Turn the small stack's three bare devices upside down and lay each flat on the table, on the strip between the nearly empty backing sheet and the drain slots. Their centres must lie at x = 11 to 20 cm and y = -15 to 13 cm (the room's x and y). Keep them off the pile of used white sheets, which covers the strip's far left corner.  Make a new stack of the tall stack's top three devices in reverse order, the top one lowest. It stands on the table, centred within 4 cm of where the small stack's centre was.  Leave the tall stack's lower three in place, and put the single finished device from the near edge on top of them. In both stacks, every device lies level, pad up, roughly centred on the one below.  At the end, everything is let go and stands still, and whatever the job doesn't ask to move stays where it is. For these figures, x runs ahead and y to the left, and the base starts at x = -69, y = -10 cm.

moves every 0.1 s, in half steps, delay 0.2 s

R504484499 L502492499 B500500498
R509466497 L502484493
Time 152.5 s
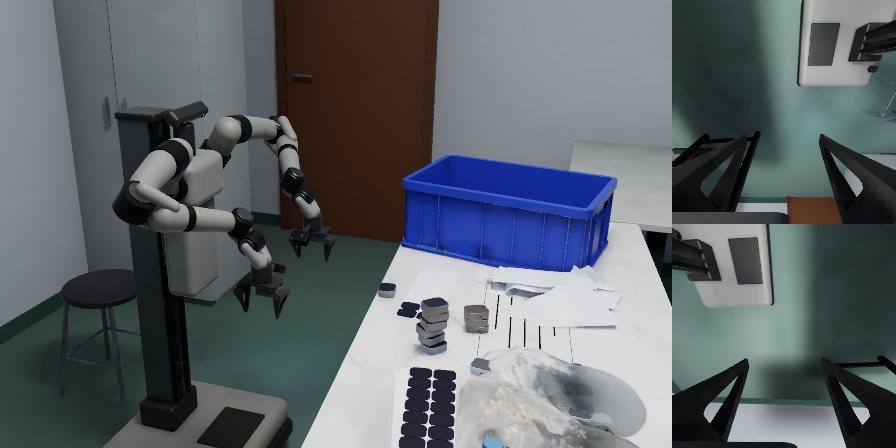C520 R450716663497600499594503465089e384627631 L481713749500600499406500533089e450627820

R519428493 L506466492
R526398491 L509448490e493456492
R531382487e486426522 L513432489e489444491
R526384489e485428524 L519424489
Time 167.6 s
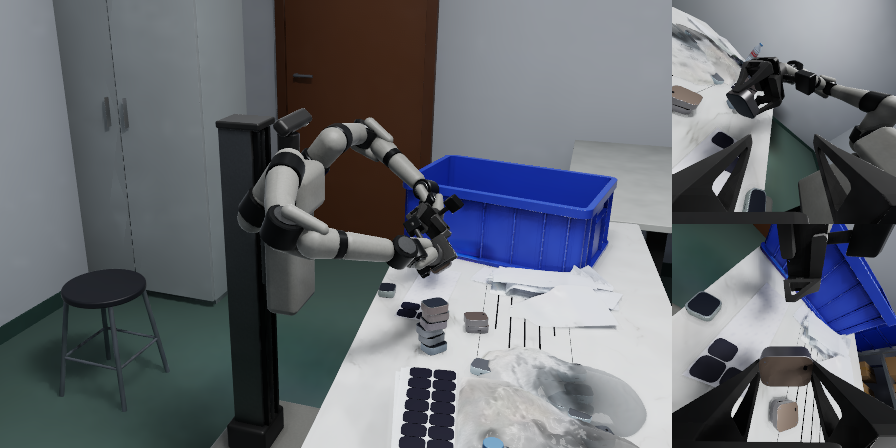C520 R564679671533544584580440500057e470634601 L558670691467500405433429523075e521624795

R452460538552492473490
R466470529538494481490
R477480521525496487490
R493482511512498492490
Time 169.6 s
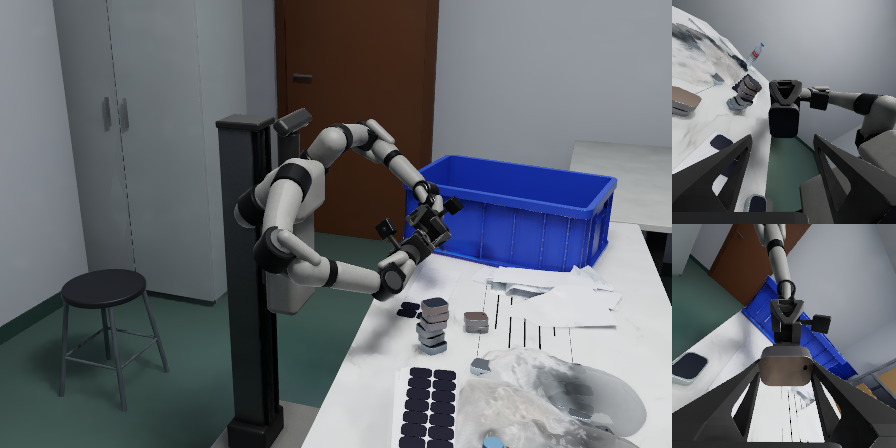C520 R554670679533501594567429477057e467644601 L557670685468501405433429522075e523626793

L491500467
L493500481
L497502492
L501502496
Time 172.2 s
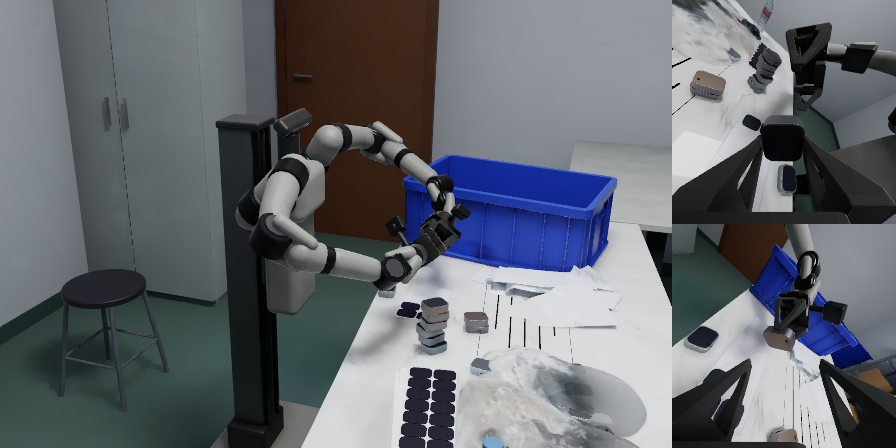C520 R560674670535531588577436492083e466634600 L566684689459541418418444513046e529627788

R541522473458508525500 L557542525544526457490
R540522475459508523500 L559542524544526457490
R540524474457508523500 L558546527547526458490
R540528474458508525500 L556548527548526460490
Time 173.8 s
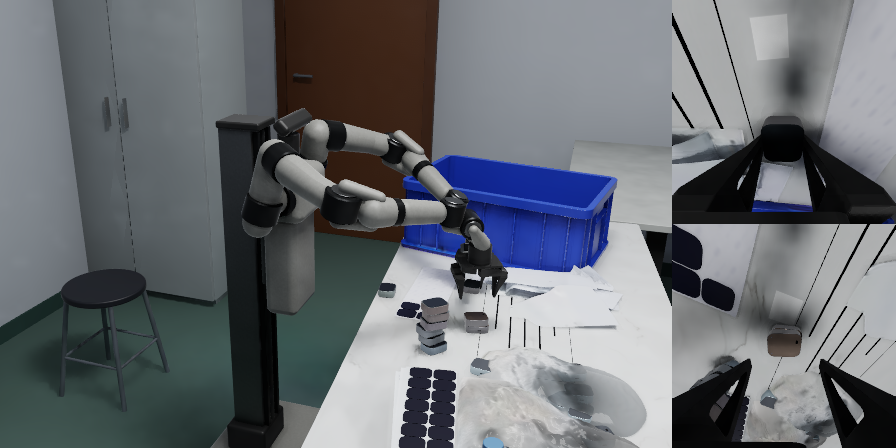C520 R589697648501600501600499508083e503625621 L597716705499600499406500533046e543628764

R498502494 L503506503
R499502496 L503506503
R499502496 L504506505
L501506504
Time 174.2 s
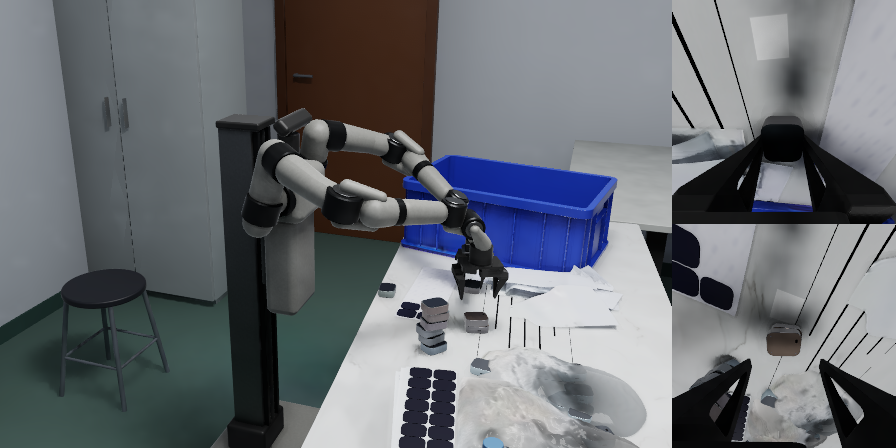C520 R589697647500600501600499508083e503625622 L597716705500600499406500533046e543628764

L501506504
L501506504
L501506504502500499527
L501506504502500499527
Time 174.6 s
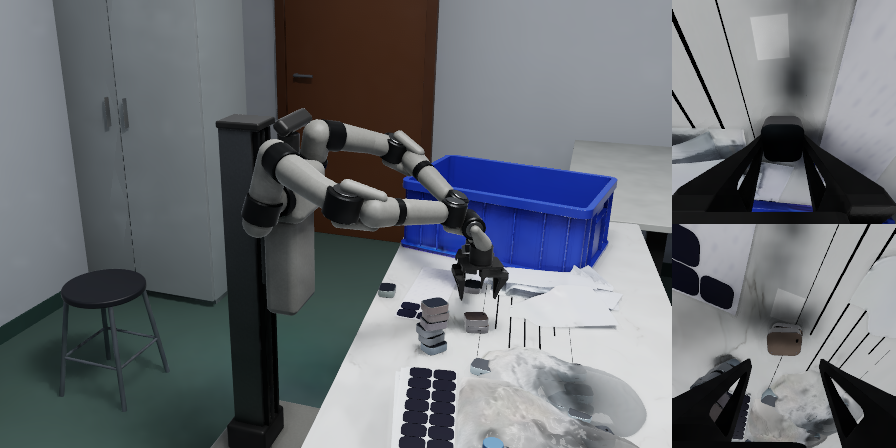C520 R589697647500600500600500508083e503625622 L598716705500600499406500533046e543628764

L501506504500500500524
L505498502499500498506
L506494500
L504494499
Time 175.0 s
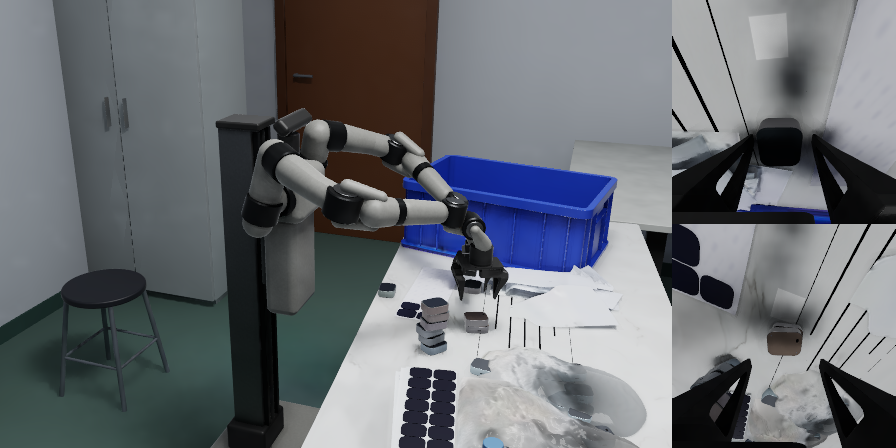C520 R589697647500600500600500508083e503625622 L597718705499600500406499533071e543629764

L502496499
L499484498
L499470498
L485448493487492513500
L470434493477484525500
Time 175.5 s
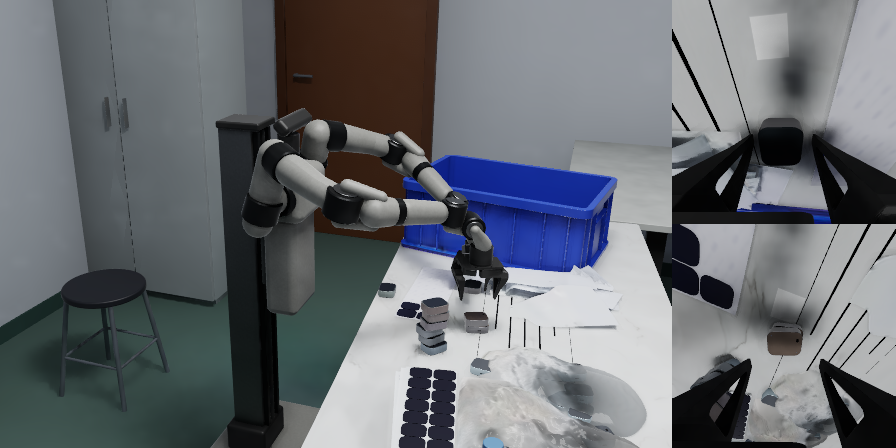C520 R589697647500600500600500508083e503625622 L597716705501600499406501534071e543628765

L457432492463480534500
L445440489455478541500
L439448487452476546500
L433456491455476547500
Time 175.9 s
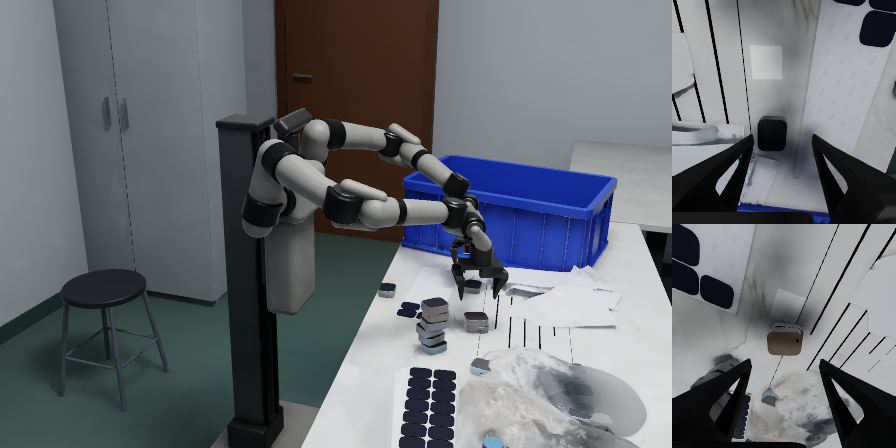C520 R589697647500600500600500508083e503625622 L591701701482595474403488522071e539625772

R499512498 L437450488454476545500
R499524498500502500500e504502505 L442444486452476544500
R499546498500504500500e506514506 L447444487453476542500
R498562501 L447446487453476542500
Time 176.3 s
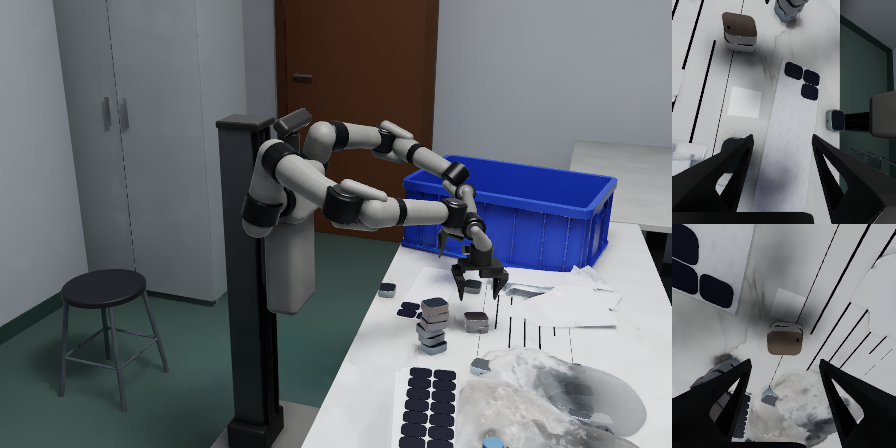C520 R589699646500600499600501507083e504626623 L578690697462571440408463514071e534625782

R499562504502502499500 L449444486453474542500
R496562501 L449444486453474542500
R501540502 L449446488454474544500
R501522504 L447452489456476543500
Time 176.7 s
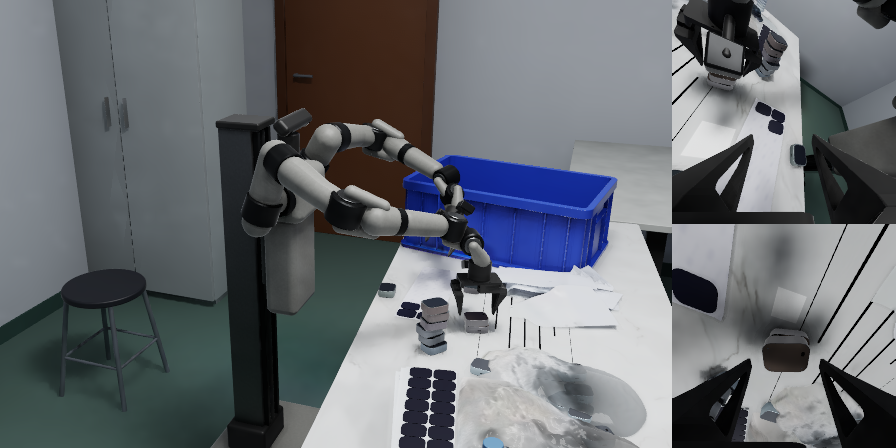C520 R588710646499600499600501505083e505630623 L567678693459533415420443516071e527625790

R501510504 L464466493469482532500
R501504502 L477474495478488522500
R501502502502500499460 L491486499489492510500
R501502502502500499460 L494496502495496504500
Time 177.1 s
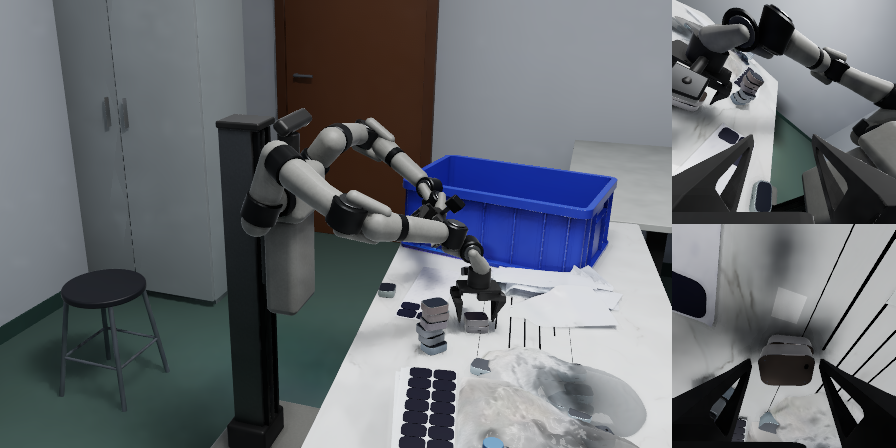C520 R589712646499600499600501505083e506632624 L559670691466503406432430522071e522624794

R501502502502500499460
R500502500502500499460
R500502500500500500460
R500502500500500500460
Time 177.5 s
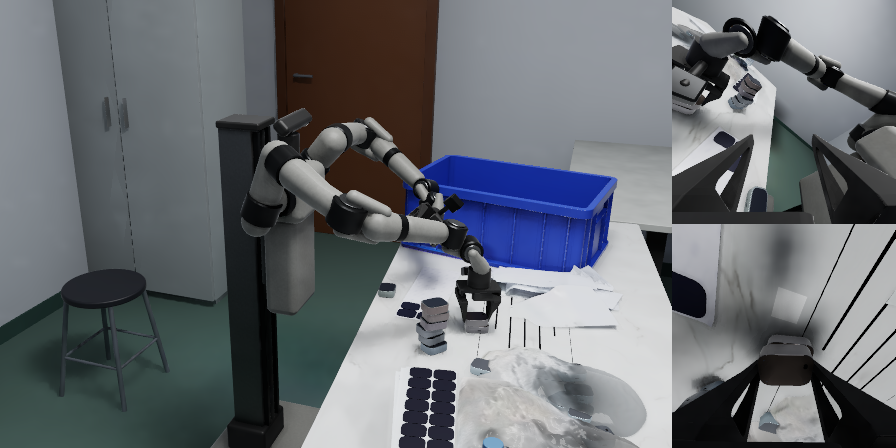C520 R589712646499600499600501505057e506632624 L559670691468501405432430522071e521624795

R500494500
R500486500
R498466501502500499490
R497448503
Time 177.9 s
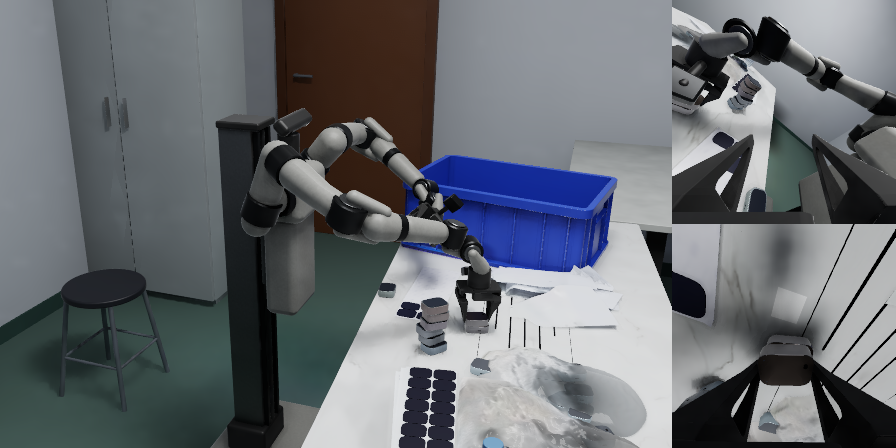C520 R589712646499600499600501505057e505631623 L558670691468500405433429522071e521624795

R487436513515496488490
R479436524529494479490
R464446525541492473490
R456450526549492470490
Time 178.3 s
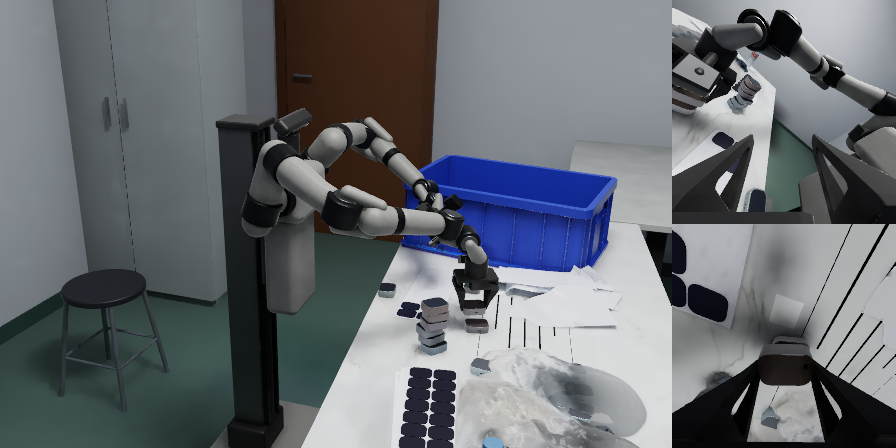C520 R586702652506599512599493509057e499628618 L558670691468500405433429522071e521624795

R448456528552490472490
R447460531552490472490
R450456534551490470490
R449454537551490470490
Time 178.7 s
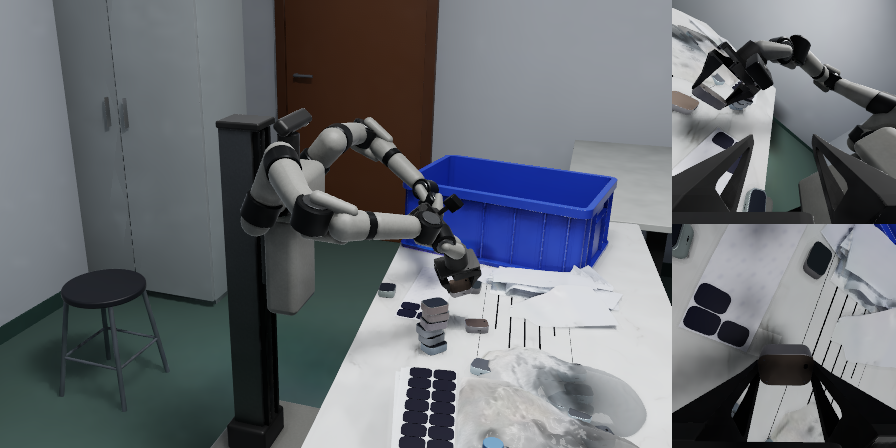C520 R577692660524584548594468509057e483628607 L558670691468500405433429522071e521624795

R449454537551490470490
R450454539552490472490
R450454540553490471490
R450452540553488471490
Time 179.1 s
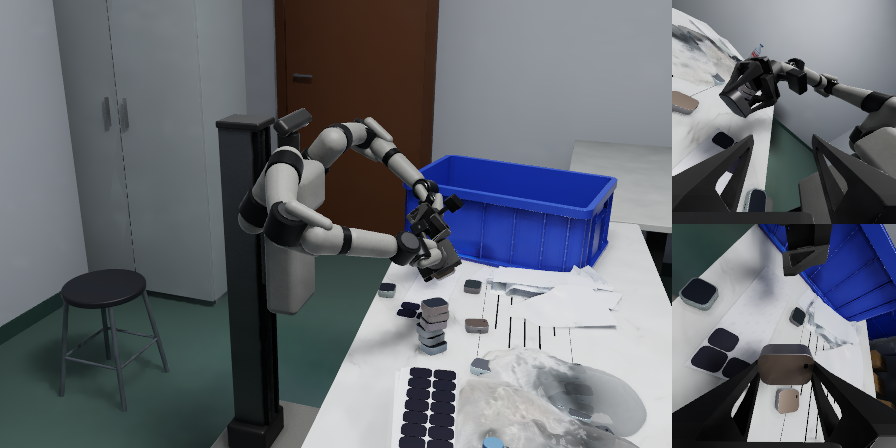C520 R567683668534553577584446500057e471632602 L558670691468500405433429522071e521624795

R450454540552488472490
R452456540549488470490
R462466532536490477490
R474478524524494485490
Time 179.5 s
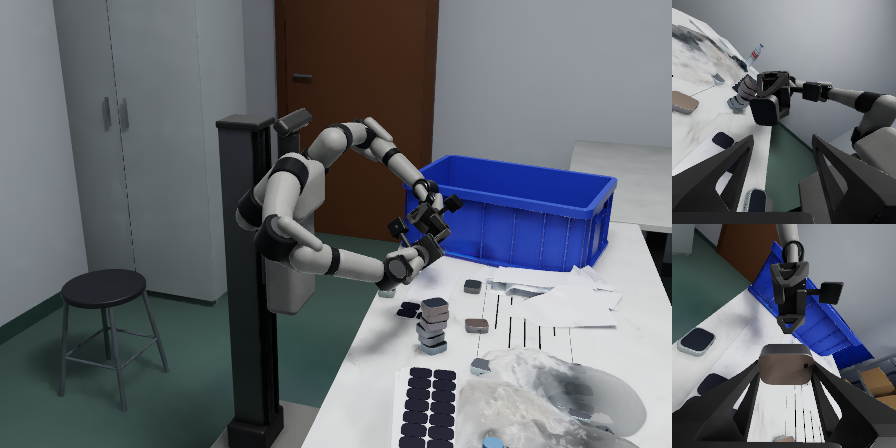C520 R557673676535513593571432482057e468639601 L558670691468500405433429522071e521624795

R489482517512496492490
R496486512503496497490
R498492507
R500492506e497508499
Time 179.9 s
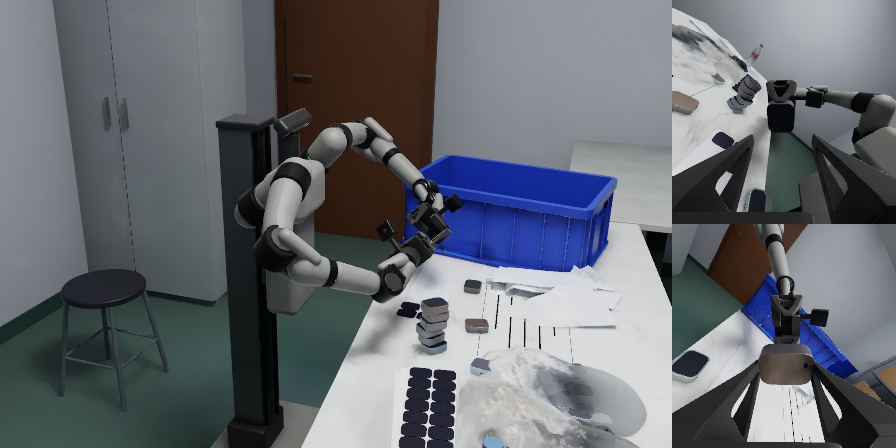C520 R554671678534501594568430476057e467644601 L558670691468500405433429522071e521624795

R499492504e497508499
R498494505
R497498503
hold
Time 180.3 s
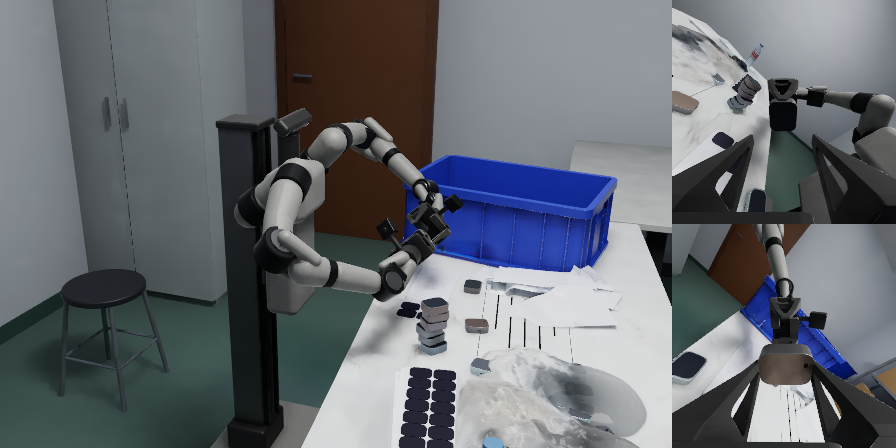C520 R554670679533500594567430477057e467644601 L558670691468500405433429522071e521624795

hold
hold
hold
L496500489
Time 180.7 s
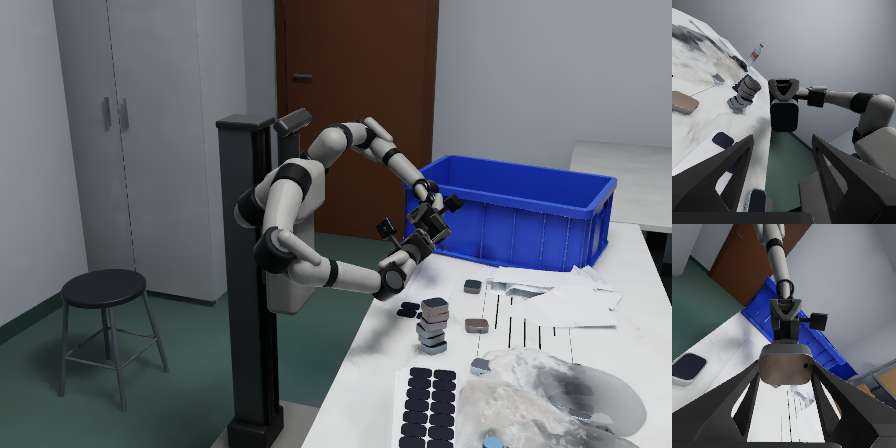C520 R554670679532500595567430477057e467644601 L558670691468500405433429522071e521624795

L492498477
L486498458
L480494441
L480494441
L483496451
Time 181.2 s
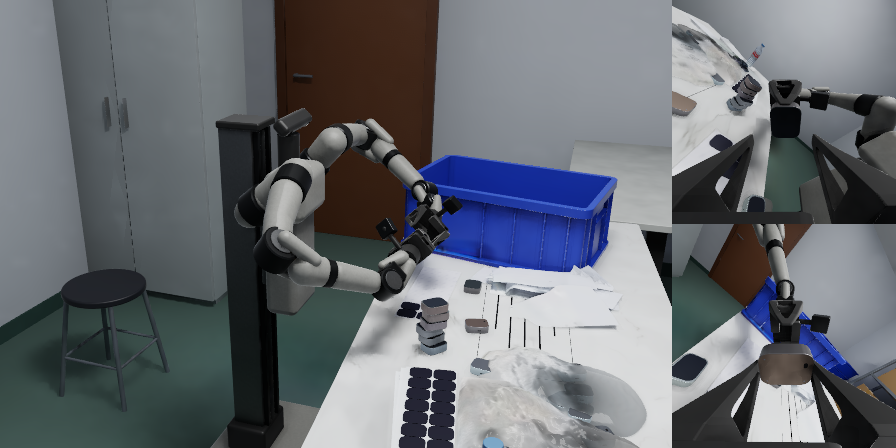C520 R554670680532500595567430477057e467645601 L556670685469501405433429521071e522626794

L491498469
L493498481
L501500491
L501498496
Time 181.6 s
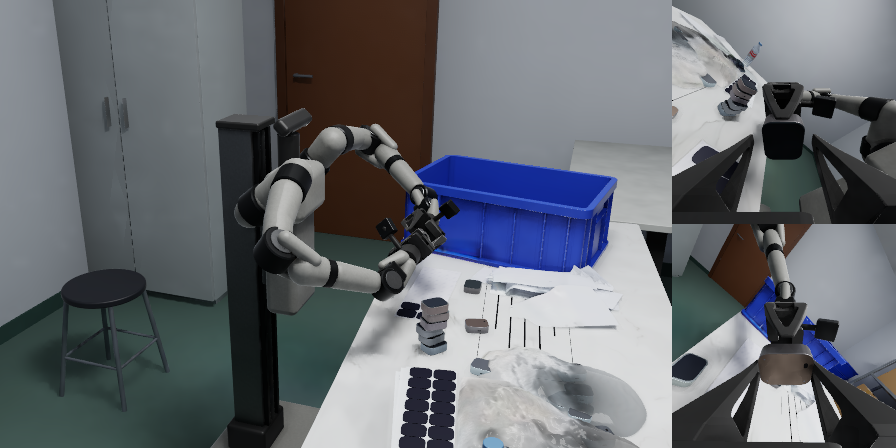C520 R554670680532500595567430477057e467645601 L554670678468500405433429522071e525629792

L502498499502500499460
L503498501502500499460
L503500501502500499460
L502500499500500500460
